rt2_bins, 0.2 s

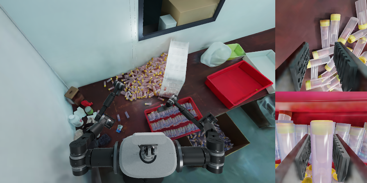R 483 -205 82, 18 7 -98, 30 -95 -1, 26. L 713 239 102, 24 -5 -97, 88 -40 24, 30. Camera -93 48 1462, 51 0 -86, -2 -100 -1

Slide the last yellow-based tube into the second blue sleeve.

0 128 128 118 126 126 129 187 133 131 127 133 130 142 157
